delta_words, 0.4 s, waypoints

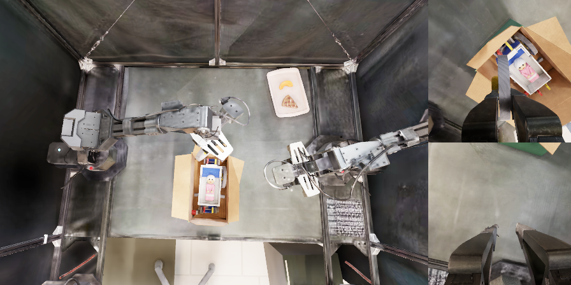R 217 756 63, -31 95 -9, -26 1 97, 19. L -25 699 139, 3 100 -5, 70 -6 -71, 9. Camera 987, -1 98 21, 100 1 0

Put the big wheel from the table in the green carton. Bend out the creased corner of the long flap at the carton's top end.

R left 4 down 7 tipaway 1 tipright 1 close 1 L left 17 down 25 near 33 tipaway 1 ccw 17 tipleft 8 close 9
